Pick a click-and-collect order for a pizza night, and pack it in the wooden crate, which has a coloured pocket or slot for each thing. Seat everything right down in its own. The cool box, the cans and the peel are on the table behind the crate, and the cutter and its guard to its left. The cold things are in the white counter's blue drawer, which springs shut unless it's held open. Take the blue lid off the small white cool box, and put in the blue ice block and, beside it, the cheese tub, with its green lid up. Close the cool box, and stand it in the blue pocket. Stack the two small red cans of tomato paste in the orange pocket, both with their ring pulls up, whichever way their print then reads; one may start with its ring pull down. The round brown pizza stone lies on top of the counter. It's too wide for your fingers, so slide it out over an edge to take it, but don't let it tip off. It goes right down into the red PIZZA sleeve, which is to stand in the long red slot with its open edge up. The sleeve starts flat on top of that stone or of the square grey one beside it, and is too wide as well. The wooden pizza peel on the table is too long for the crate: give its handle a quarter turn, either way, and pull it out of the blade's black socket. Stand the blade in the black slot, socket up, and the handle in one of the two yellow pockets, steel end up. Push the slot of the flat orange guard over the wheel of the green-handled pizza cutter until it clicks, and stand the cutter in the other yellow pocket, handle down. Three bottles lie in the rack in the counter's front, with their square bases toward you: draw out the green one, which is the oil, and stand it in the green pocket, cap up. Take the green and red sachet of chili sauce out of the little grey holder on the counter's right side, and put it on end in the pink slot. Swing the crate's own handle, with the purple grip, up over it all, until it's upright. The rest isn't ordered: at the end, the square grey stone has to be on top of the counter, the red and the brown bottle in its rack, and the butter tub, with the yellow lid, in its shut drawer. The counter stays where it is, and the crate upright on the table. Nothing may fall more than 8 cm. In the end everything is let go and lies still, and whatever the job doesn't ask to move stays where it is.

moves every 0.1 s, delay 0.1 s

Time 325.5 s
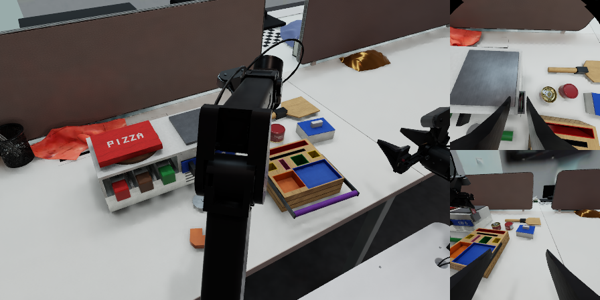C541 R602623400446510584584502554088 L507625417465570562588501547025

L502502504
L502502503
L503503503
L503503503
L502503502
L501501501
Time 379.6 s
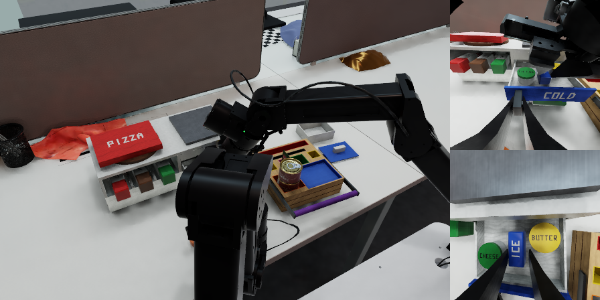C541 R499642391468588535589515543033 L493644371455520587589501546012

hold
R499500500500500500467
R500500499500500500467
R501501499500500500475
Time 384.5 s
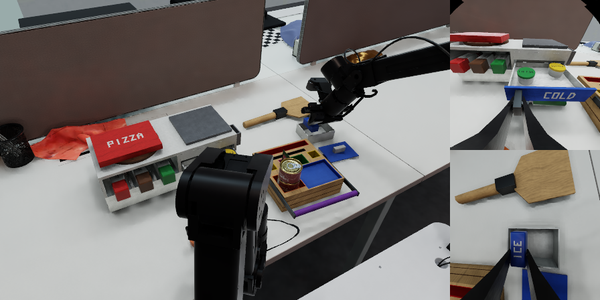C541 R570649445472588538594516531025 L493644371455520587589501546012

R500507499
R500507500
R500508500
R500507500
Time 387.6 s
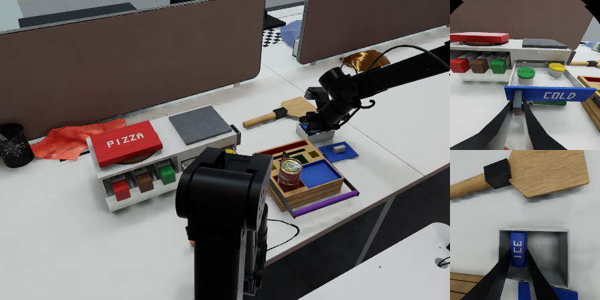C541 R570656445472588538594517531027 L493644371455520587589501546012

hold
R498498501
R497498501
R498498501
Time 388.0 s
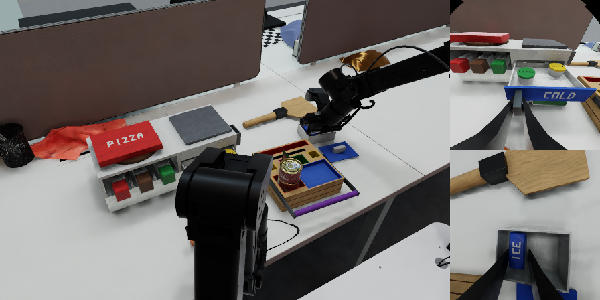C541 R570657445473589538594515531031 L493644371455520587589501546012

R498498502
R499491502 L500500500501499497490
R499484501 L500500500503499494490
R496472499501498501500 L500500500505498491490
R492462497502497502500 L500500500507497487490
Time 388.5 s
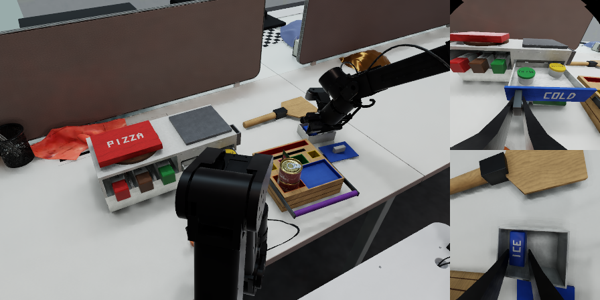C541 R571654445473589537594515531031 L493644371454520587589500546012

R475467483503488501500 L500500500509496483490
R460477470504480501500 L500500501511496481490
R451484462505475500500 L500500501511496481490
R451483463506475501500 L500499501512496481490
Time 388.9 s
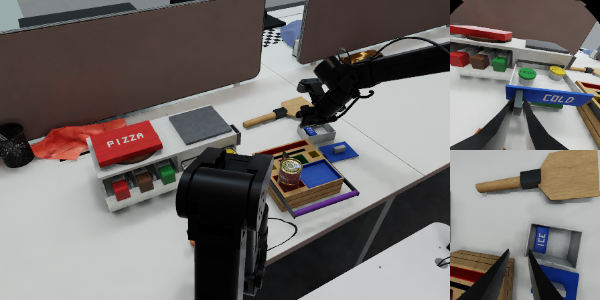C541 R560646437467588535587515547031 L493644371454520587587489548014

R452482464506475501500 L500500500512496480490
R452481465506475502500 L500499500512496480490
R451481465507475502500 L500499501511496480490
R451483464506475501500 L499499501512496480490
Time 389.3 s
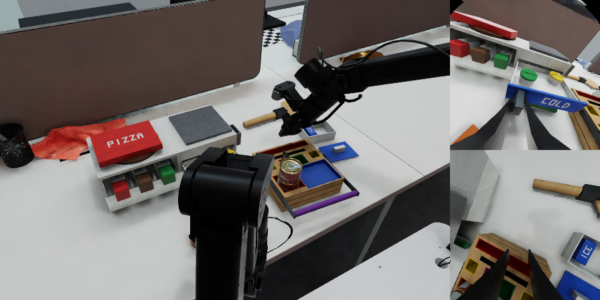C541 R542640423455585528567511573031 L493645371454519587583473550017

R451485463505475500500 L499499501509497484490
R453485462505475500500 L500499501507498488490
R454486462506475501500 L500499501506498491490
R453485462506475501500 L500499501505499492490
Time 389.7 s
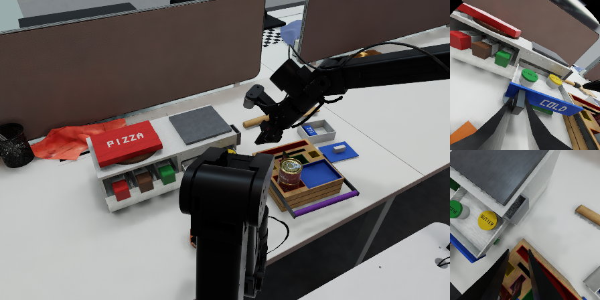C541 R520634407447583516536505593031 L493645371454519587579464549018

R453485463505475501500 L499498501505499492490
R454485462505475500500 L500499501505499492490
R457491465504480500500 L500499500504499493490
R460496468503484500500 L500498500504499495490
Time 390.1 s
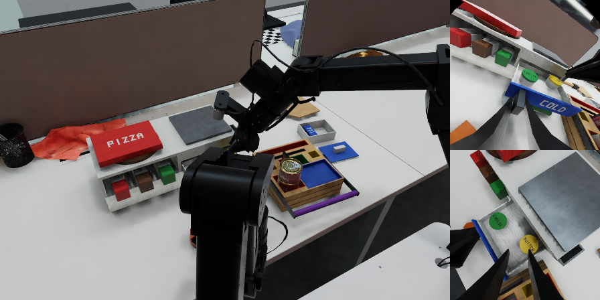C541 R504630395443582506510500599031 L493645371454519587577460549019

R464504475501491500500 L500498500503499497490
R467508480500496500500 L499498501
R481505489
R494500496
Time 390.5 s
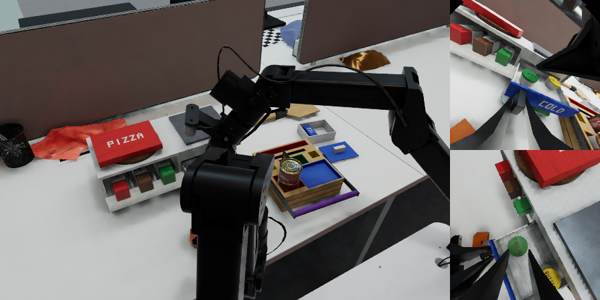C541 R490633385444583500498499600031 L494645371455518587576457549019

R499494501
R498494503
R498494502
R499496501
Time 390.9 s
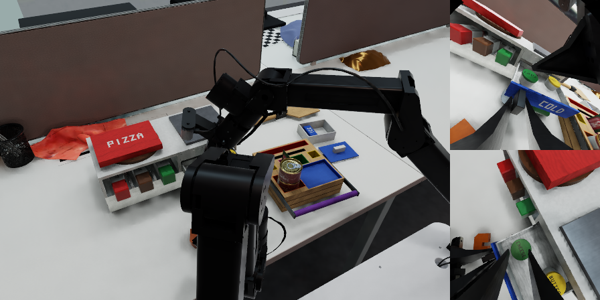C541 R489633384444583500498499600031 L494645371455518587576456549019

hold
hold
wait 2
R500499500500500501522
R499498501500500501522
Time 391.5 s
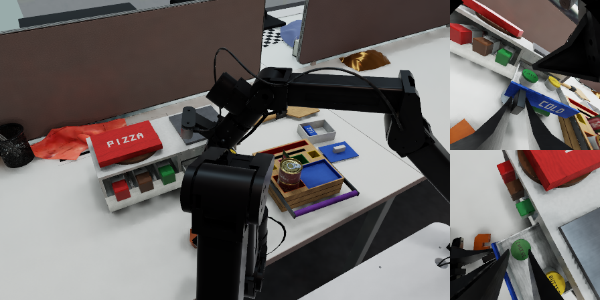C541 R489633385444583500498499600036 L494645371454518587576456549019

R499497501500500501511
R499497500
hold
hold
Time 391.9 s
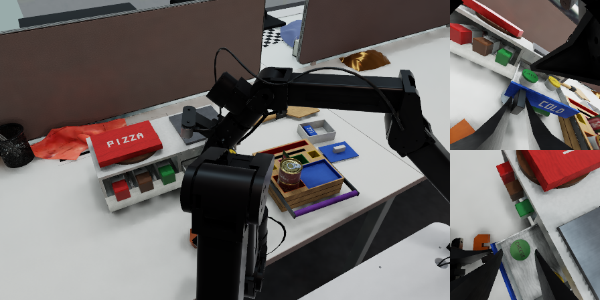C541 R489633385443582500498498600052 L494645371454518587576456549019

R500506499500499499500
R500512499500499498500
R500516500
R500517500500499498500
R500516500
R500511500
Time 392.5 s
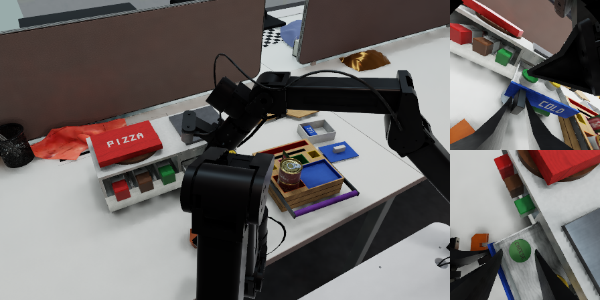C541 R489636385444583500498499600052 L494645371454518587576456549020

R499511500
R499511500
R499512500
R500513500
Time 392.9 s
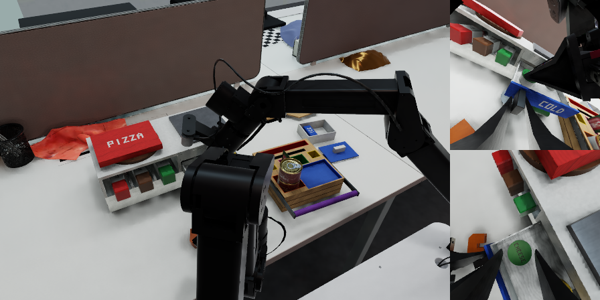C541 R489639385444583500498499600052 L494645371454518587576456549020

R500510500
R500506500
R499503500
R499503500
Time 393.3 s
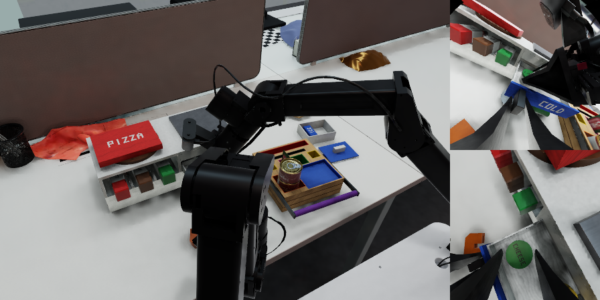C541 R489641385445583500498499600052 L494645371454518587576456549020

R500503500
R500503500
R499503500
R500503500
R500503500
hold
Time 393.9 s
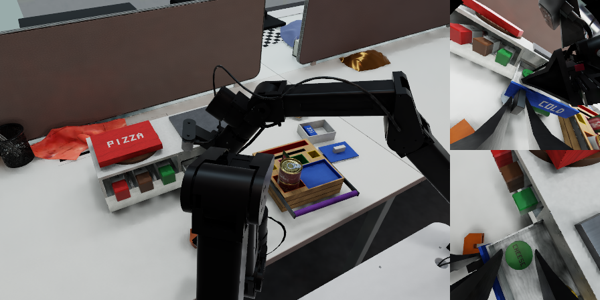C541 R489641385445583500497498600052 L494645371454518587576456549020

hold
R500501500500500499460
R500500500500500499460
R501500500500500499460
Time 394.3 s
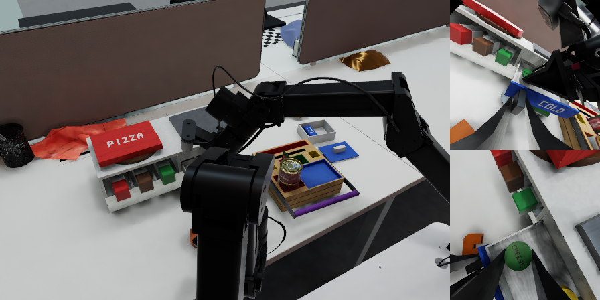C541 R489641385445584500497499600040 L494645371454518587576456549020

R501500500500500499460
R501500499500500500460
hold
hold
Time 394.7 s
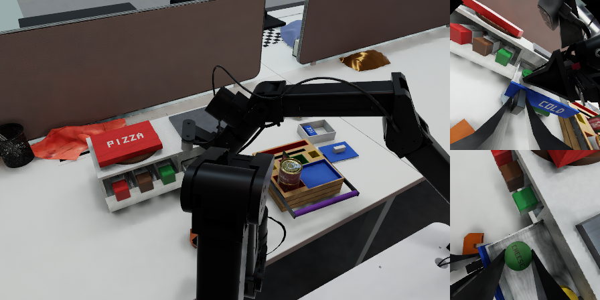C541 R489641385445584500497499600040 L494645371454518587576456549020

hold
hold
R505494501500501497490
R509488501499502495490
R516475508498509494490
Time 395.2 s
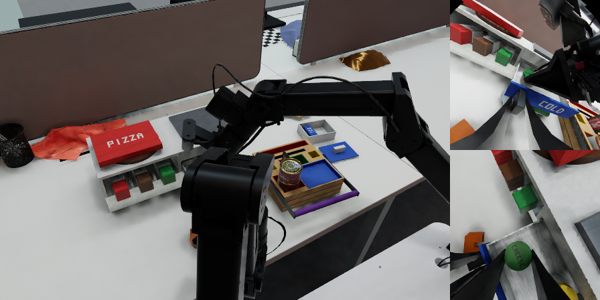C541 R490639385448585500497499600040 L494645371454518587576456549020

R522467515497516494490
R533465528496526494490
R541463536496532494490
R546463542496536494490
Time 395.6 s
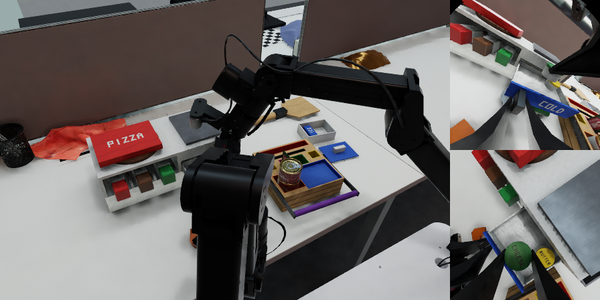C541 R499629391455589507519502598040 L494645371454518587576456549020

R548466542496537495490
R551475542496539496490
R551480542497540497490
R551485543498540498490
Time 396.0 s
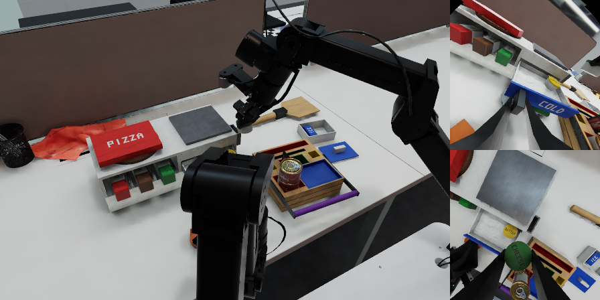C541 R519617410470592524567503574040 L494645371454518587576456549020

R552489543499540498490
R552494544501540499490
R551498544502541501490
R551504542503540501490
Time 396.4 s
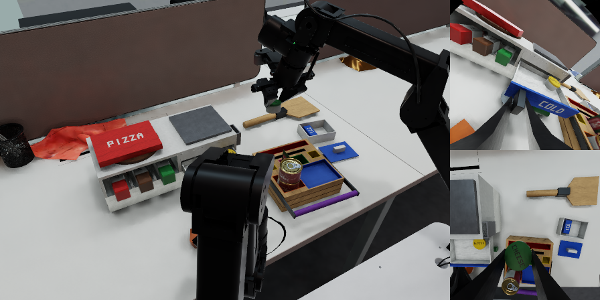C541 R539616426488593534595501532040 L494645371454518587576456549020

R551508541505539501490
R551514539506538501490
R551518538507537501490
R549523537507535501490
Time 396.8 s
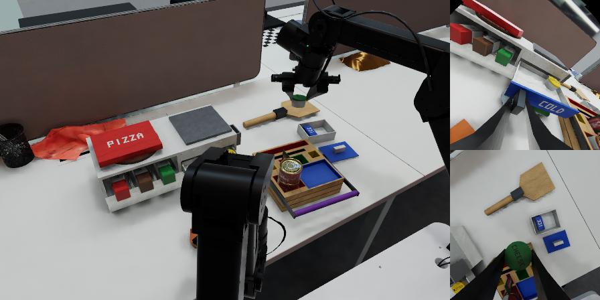C541 R559623440506592539599500484040 L494645371454518587576456549020

R548528534508533500490
R543531530507529500490
R538532527507525500490
R524533515503515498490
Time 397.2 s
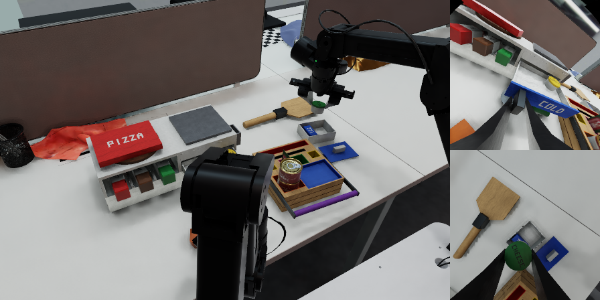C541 R576636450521590538586501449040 L494645371454518587576456549020

R512536502499506497490
R504521498
R500506501
R500499502
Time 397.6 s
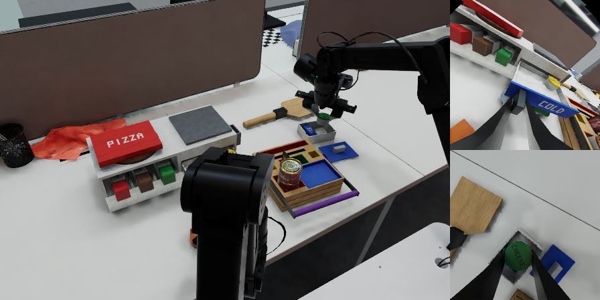C541 R579646450525590535583498445040 L494645371454518587576456549020

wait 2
R501498501
R501498501
R501498501
R501498501
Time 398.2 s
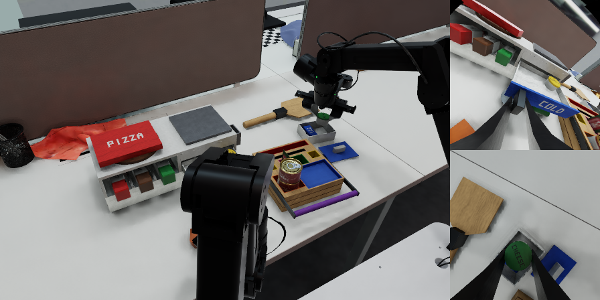C541 R579646450525590536583499445040 L494645371454518587576456549020

hold
hold
hold
hold
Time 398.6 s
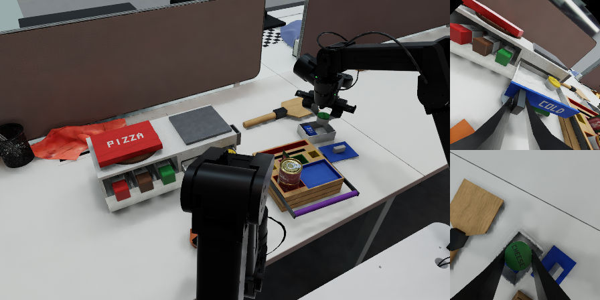C541 R579646451526590536583498445040 L494645371454518587576456549020

R500502498
R501505496
R501505496
R500503499
R499503501
R499505501
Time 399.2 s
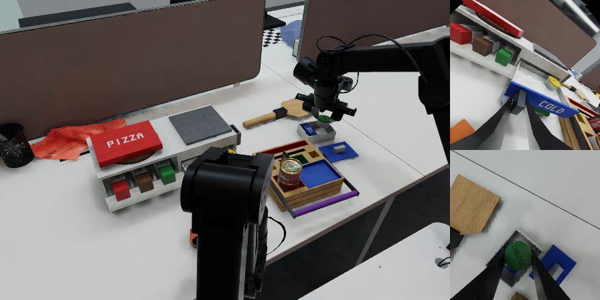C541 R580648449526590536583498445040 L494645371454518587576456549020

R500507501
R500508500
R500508500
R500509501
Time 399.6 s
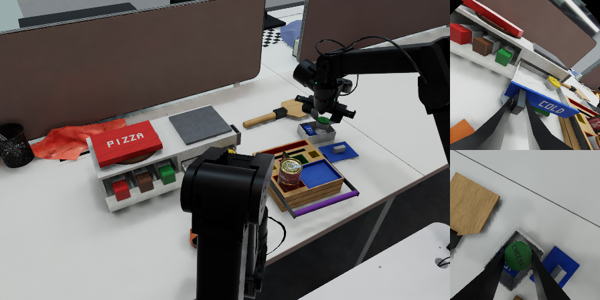C541 R580650449526590536583498445040 L494645371454518587576456549020

R500508501
R500510500
R500511500
R500511500
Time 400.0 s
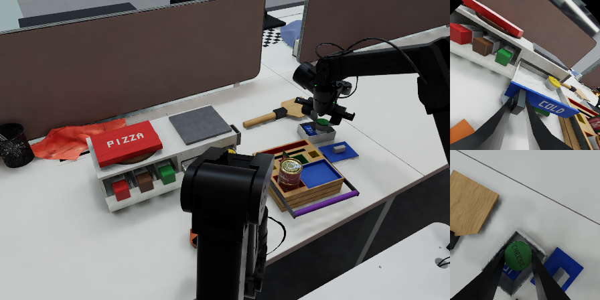C541 R579652450526589537583499445040 L494645371454518587576456549020

R500510500
R500511500
R500511500
R500508500
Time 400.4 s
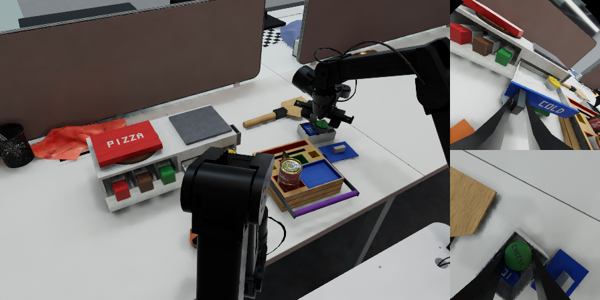C541 R579654450526589537583499445040 L494645371454518587576456549020

R500505500
R501504500
R501504500
R501504500
R500503500
R500503499
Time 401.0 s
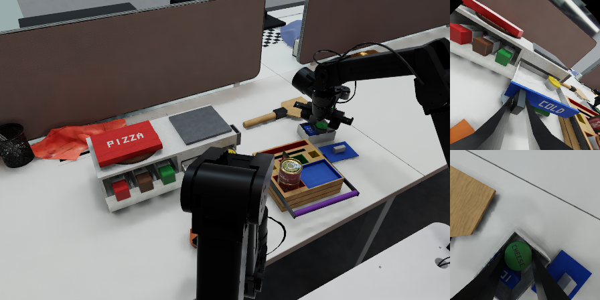C541 R579655450526589537583499445040 L494645371454518587576456549020

hold
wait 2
R500501500499500500514
R500500500499500500506
hold
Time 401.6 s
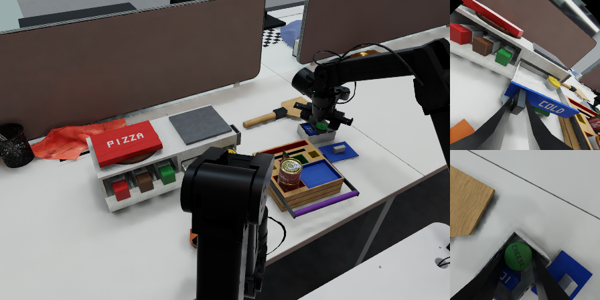C541 R579656450526589536583498445048 L494645371454518587576456549020

hold
hold
hold
hold
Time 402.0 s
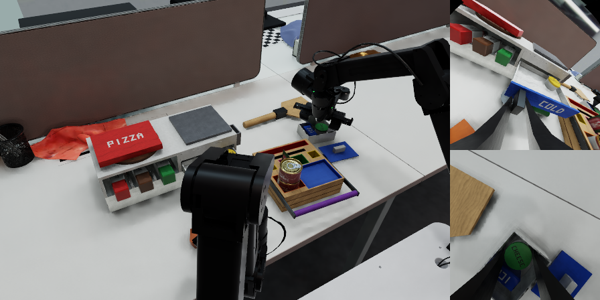C541 R579655450526590536583498445046 L494645371454518587576456549020

R500494499 L498500505
R500487499 L495500511
R501477496500497500500 L491500519
R502469494500494501500 L489499524
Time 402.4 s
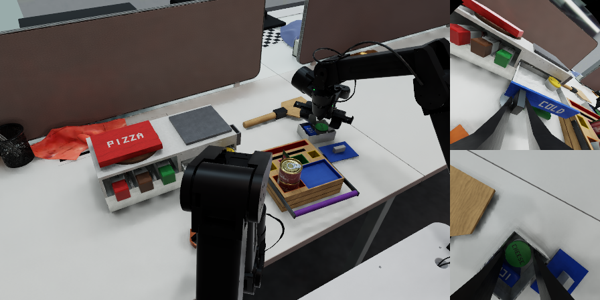C541 R580652449526590535584497445046 L492645375454518587575456549020

R507478480497479501500 L488499526
R512493466494465500500 L488500526
R512502461493457500500 L488500526
R510502464495455501500 L488500526
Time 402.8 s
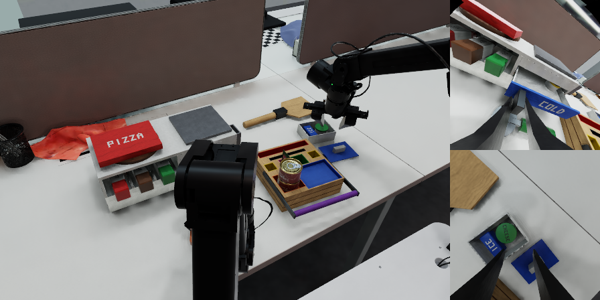C541 R584648439515592535596495471046 L487645383453518587575457550020

R508502464495454502500 L488500526
R509503463495454502500 L488500526
R504501479498470502500 L493500517
R498499494500486501500 L498501507
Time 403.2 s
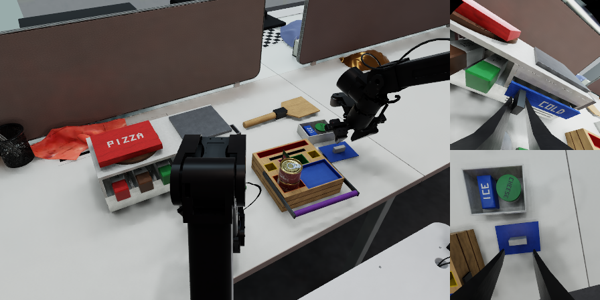C541 R589649423494596528596498528046 L482645392453518586575457550020

R496498502501496501500 L500501503
R498498501 L500500503
R498499501 L500501503
R498499501 L500501503
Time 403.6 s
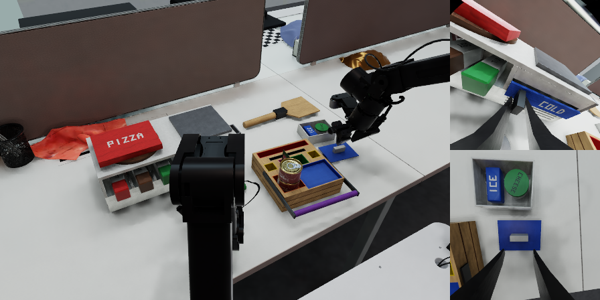C541 R589649424493596529595498531046 L482645393453518587575457550020

R498499501 L501501502
hold
L501501502
hold
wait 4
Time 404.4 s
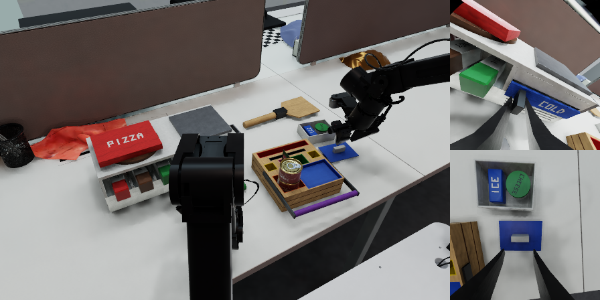C541 R588649424492595529595498532046 L482645393454518587575457550020

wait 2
R500500500500500500507 L501501500500502500514
R500500500500500500507 L501501500500502500512
L502501500499501501508
L510514501493505502500
L510515501492505502500
